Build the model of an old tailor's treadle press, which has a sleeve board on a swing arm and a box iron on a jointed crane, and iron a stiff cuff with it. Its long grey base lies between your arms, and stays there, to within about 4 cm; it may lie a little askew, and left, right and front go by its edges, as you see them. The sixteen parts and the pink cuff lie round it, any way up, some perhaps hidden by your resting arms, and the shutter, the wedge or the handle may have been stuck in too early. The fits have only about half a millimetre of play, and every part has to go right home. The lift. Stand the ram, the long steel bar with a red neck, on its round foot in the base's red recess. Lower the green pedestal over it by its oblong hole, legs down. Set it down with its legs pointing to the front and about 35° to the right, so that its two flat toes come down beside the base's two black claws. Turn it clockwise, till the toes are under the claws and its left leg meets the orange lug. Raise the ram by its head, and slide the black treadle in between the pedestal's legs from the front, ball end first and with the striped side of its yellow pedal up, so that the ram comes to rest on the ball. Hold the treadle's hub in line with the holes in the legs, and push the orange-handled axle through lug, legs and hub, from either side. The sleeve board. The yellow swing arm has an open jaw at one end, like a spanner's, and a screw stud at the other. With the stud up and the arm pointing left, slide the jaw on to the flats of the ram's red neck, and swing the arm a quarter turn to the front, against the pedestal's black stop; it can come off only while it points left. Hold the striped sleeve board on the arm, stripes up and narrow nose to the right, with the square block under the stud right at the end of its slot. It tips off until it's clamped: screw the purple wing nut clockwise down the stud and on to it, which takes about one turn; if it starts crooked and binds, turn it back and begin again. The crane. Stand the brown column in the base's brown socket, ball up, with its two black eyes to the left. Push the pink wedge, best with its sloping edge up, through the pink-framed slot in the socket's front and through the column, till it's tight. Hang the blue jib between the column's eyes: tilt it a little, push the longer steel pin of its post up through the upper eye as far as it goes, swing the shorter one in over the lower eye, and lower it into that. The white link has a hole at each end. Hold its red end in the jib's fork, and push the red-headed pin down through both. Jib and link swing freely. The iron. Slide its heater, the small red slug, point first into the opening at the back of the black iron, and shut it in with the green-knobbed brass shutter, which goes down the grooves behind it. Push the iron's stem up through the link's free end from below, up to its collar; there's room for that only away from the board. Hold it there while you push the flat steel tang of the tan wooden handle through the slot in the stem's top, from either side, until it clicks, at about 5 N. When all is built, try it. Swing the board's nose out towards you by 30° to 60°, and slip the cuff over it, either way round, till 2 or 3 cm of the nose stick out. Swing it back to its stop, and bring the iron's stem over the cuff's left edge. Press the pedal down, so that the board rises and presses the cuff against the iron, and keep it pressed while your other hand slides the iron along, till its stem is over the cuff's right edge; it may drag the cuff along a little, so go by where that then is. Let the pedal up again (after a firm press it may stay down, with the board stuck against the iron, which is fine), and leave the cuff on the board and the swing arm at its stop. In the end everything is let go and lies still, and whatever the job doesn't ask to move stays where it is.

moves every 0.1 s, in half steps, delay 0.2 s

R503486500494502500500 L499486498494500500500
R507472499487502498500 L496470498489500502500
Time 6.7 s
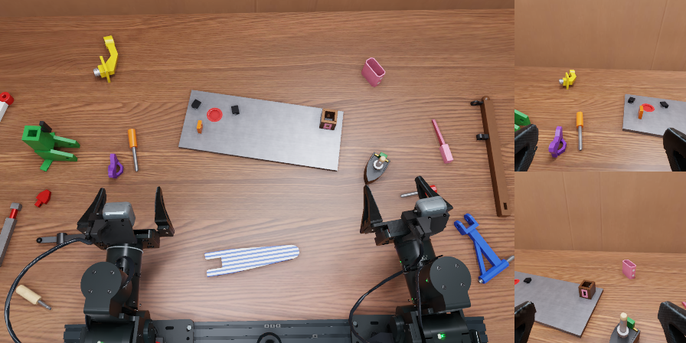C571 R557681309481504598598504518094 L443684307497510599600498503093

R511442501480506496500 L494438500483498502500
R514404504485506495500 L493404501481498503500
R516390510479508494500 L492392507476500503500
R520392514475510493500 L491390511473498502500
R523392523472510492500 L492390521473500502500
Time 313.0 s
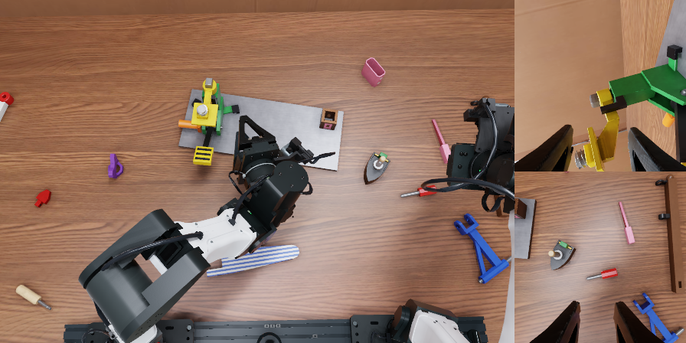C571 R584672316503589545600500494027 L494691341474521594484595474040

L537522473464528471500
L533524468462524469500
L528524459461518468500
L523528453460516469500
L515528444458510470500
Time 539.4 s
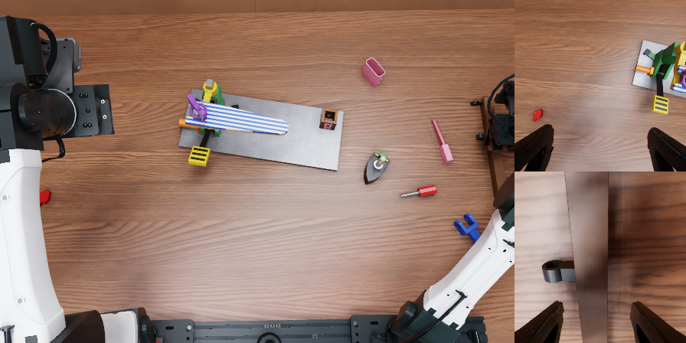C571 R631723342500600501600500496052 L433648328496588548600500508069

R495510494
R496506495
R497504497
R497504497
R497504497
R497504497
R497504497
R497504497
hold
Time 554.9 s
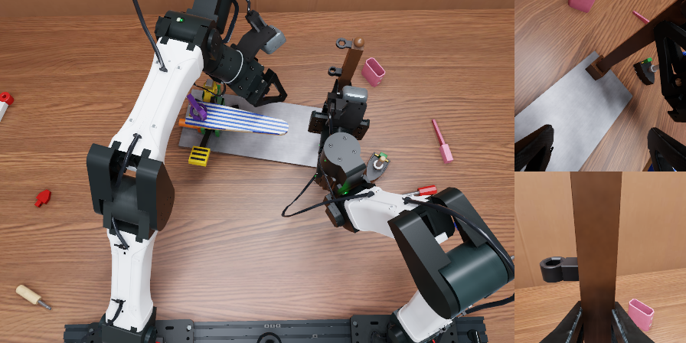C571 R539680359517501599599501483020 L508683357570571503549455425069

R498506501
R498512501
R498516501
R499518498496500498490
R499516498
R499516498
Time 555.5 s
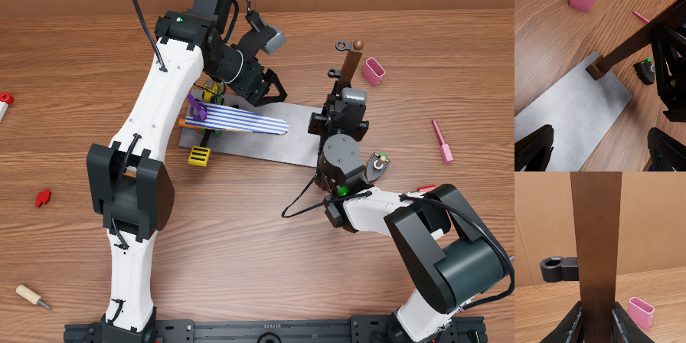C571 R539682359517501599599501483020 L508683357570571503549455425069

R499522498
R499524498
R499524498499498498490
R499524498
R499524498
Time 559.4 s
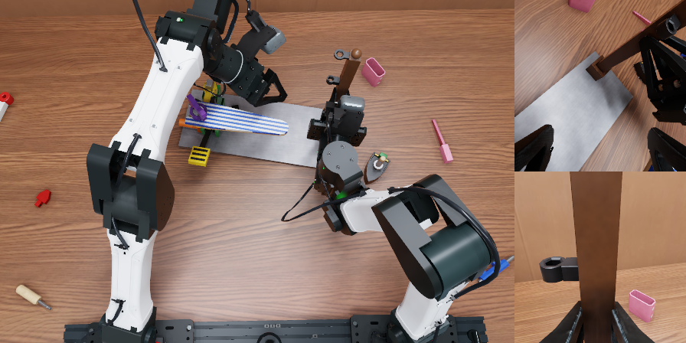C571 R539686358517500599599502483020 L508683357570571503549455425069

R497544481482500495490
R495542483486500493490
R495542483486500493490
R495542483486500493490
R495542483486500493490
R497542484486500493490
R497542484486500493490
R497522487492500497536 L486488502501496502500
R495504488498500501536 L472478501502494506500
R496498493501500502525 L453462501502488509500
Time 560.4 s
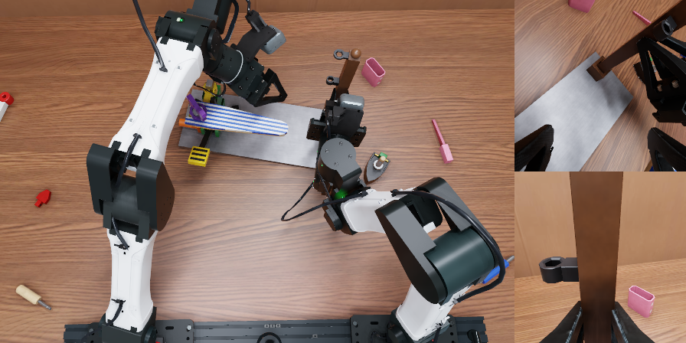C571 R539689358517505598599500483030 L508683357570571503549455425069

R502488499505502503500 L436446503505484509500
R502488490 L422430508511478512500
R500490482 L412424508512474514500
R500490479 L420432506512476514500
R499482474505502503500 L419442502509474513500
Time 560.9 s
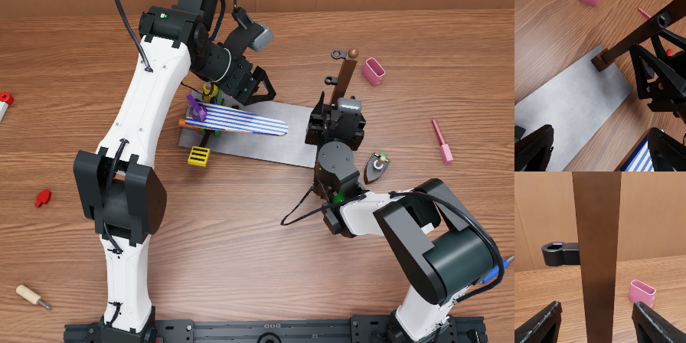C571 R538690356516506599599500484055 L499676356566575507556457430069

R501474470507504505500 L414448496506474516500
R501470467507504505500 L410454491503472516500
R511470467507504505500 L406460487503470516500
R521474466504504505500 L405464482502470517500
R524478466503502503500 L406468478500470518500
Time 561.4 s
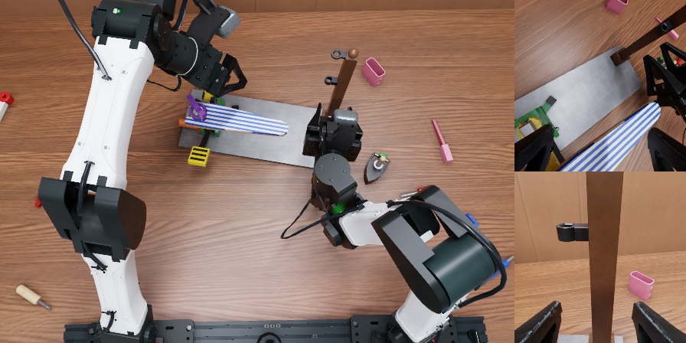C571 R537691351515507599599499485055 L486666355560578519567464436069

R537480470495498504500 L404474475500470518500
R551486474489494502500 L403480471500468518500
R555482478488492505500 L403482468499468517500
R558484484488488508500 L405486464499466517500
R558492484484484506500 L405490458499466520500
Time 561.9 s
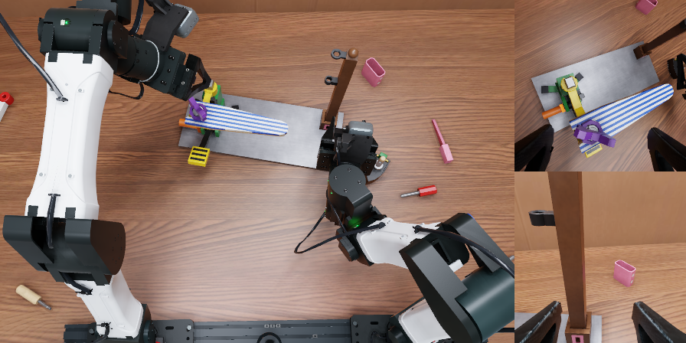C571 R546691343516515598599496485055 L469659349548582531581472449069

R558496484484482506500 L408494458499466520500
R553496485487480506500 L409498457500466518500
R551502485486478505500 L408506453500464518500
R548508485483476502500 L409508454499466520500
R545508485484474500500 L412512452497464518500
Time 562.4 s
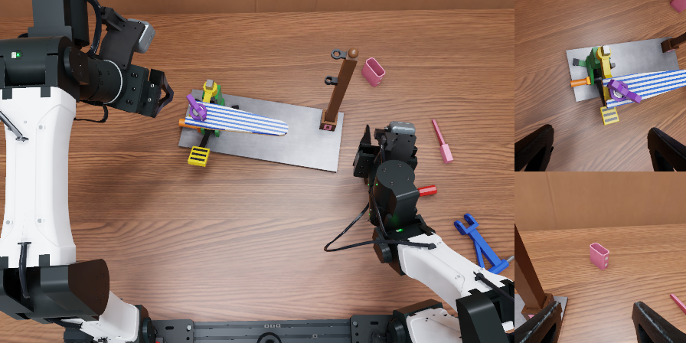C571 R563693339512531594599498488055 L453657339534586539592479466069

R545510485484474500500 L414520450499464520500
R543510486485474498500 L417524448497464518500
R545508487485472498500 L420526445497464518500
R549502492487470498500 L424530444497464518500
R550490499492470497500 L427532444497466518500
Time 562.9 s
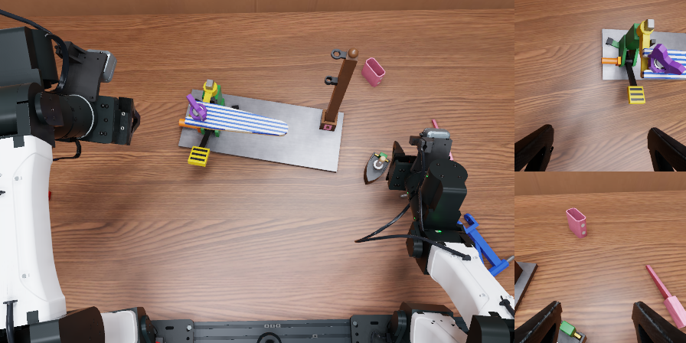C571 R577703333505550586600499495055 L440660328518588544598488484069

R549494505493470495500 L434532449496468517500
R552502502490470495500 L439532455496468517500
R554506501489470494500 L445532458496470514500
R552502502493472492500 L451528466496476511500
R546498507498472491500 L459524472495482510500
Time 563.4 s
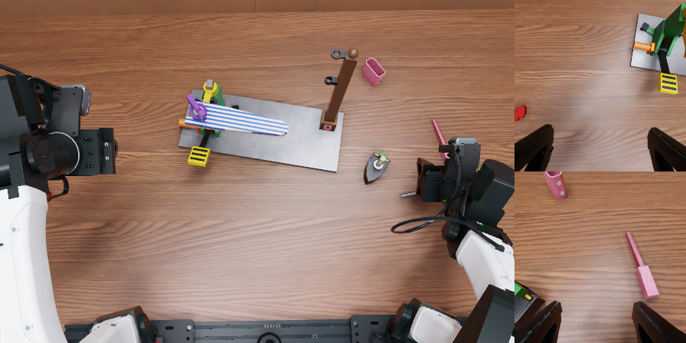C571 R591710329496564576600503503055 L431666318504589546600495501069

R541498507498476491500 L466520479497486508500
R530492511501480492500 L471516485497488508500
R529486512503482492500 L473514487497488508500
R529486512505486493500 L473514487497488508500
R529486512508488493500 L473514487497488505500
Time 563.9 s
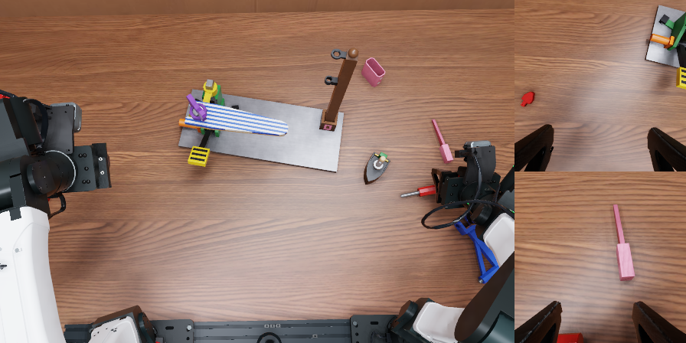C571 R598715327489571570599504512055 L428668314499589546600497506069

R523486511506490495500 L474512488497488505500
R519484513506490495500 L476510491497490505500
R518482514506492495500 L478508493497490505500
R520484514505492496500 L479506494497492505500
R522488510505494496500 L480506496497492505500
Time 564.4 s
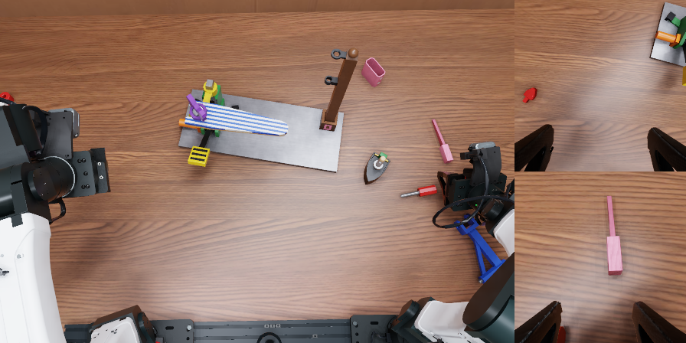C571 R602717326488572568599502515055 L427670313498589546600498509069

R521486511505494496500 L480506496497492505500
R516482512507494496500 L480506496497492505500
R513478515507494496500 L480506496497492505500
R510478515509494498500 L480504496497492505500
R510478515509496498500 L486504496498494504500
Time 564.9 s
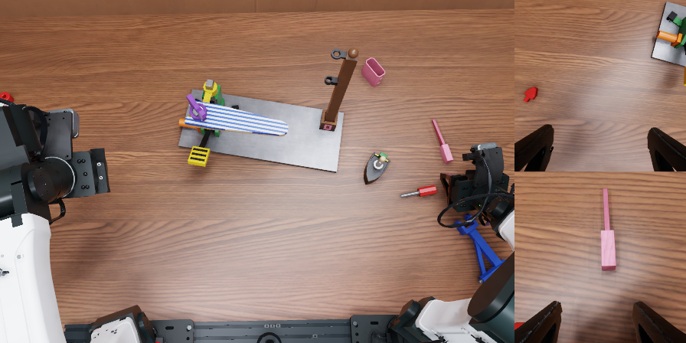C571 R603718326487573567599503516055 L426670313497589546600499509069

R510478515509496498500 L490504498
R510478515509496498500 L493504498
R509480513507496499500 L493502498
R509478513507496499500 L493500498
R512478514509496498500 L493500498
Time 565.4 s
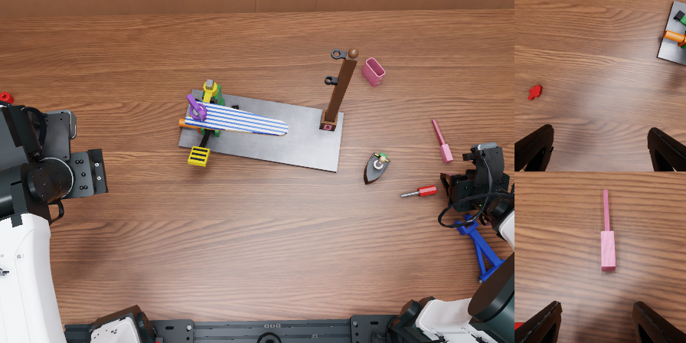C571 R603718326487573567599503517055 L425671312495589545599500511069

R512478514509496498500 L494500500
R510478515507496496500 L494500500
R510478515507496496500 L494500500
R510478515507496496500 L494500500
R510478515507496496500 L494500500
R510478515507496496500 L496500498
R510478515507496496500
R506482510507496499500
R502490506
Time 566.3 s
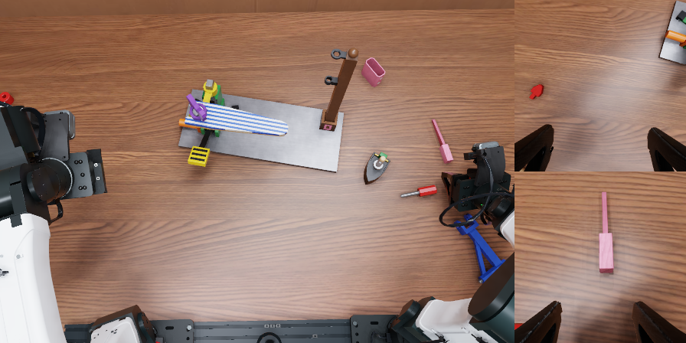C571 R604717327487572568598501517055 L424671312494589545599501512069

R501496502
R501496502
hold
hold
hold
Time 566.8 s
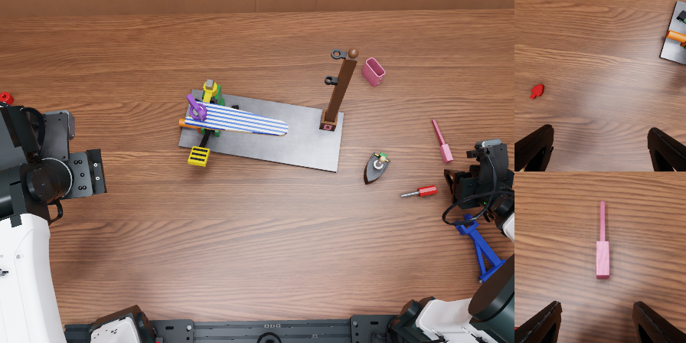C571 R604716327486571569598501518055 L424671312494589545599501512069

R498508513497502500493
R494520521497502500493
R495530531
R494530532
R497526527496506498500
R499520523496506498500
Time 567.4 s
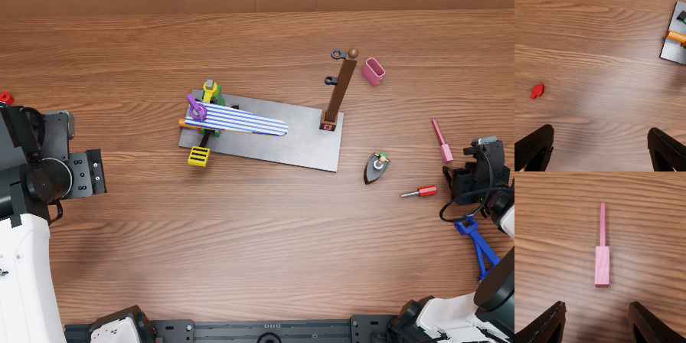C571 R604719331485571569598501520049 L424671312494589545599501512069

R502518520497506500500
R502516517
R500514516
R499514517
R499514517
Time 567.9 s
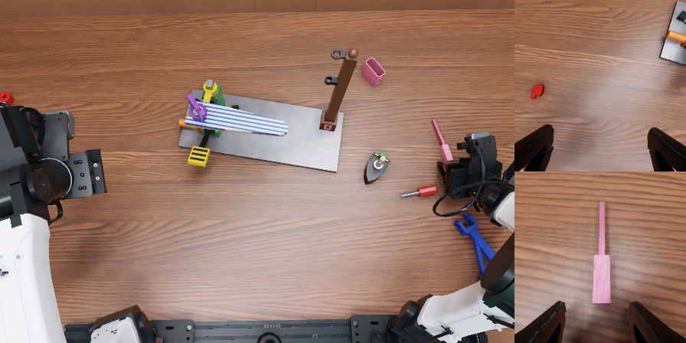C571 R604723334486571568598502519049 L424671312494589545599501512069

R499514514
R499510511
R501504507
R501502507
R502502506
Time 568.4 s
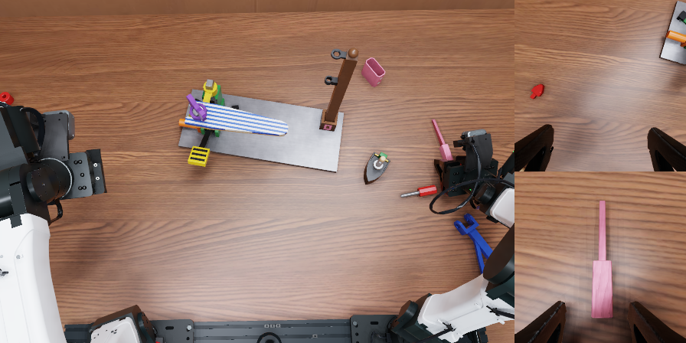C571 R603725336486572568598502519049 L424671312494589545599501512069

R501502504
R501502504
R501502504
R501502504
R501502504
R501502504
R500502503
hold
R501502502
hold
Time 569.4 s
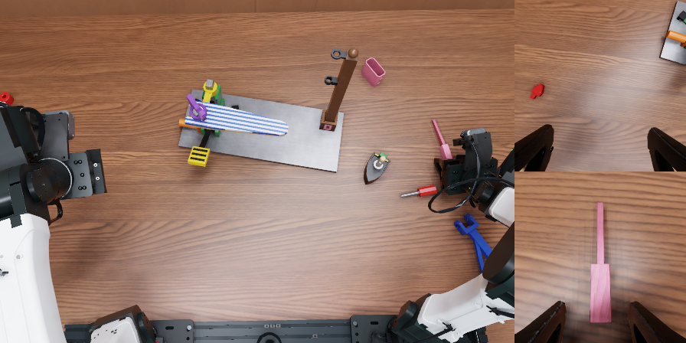C571 R603725337487572568598501517049 L424671312494589545599501512069

R501500504
R502498509
R501498507
hold
hold
hold
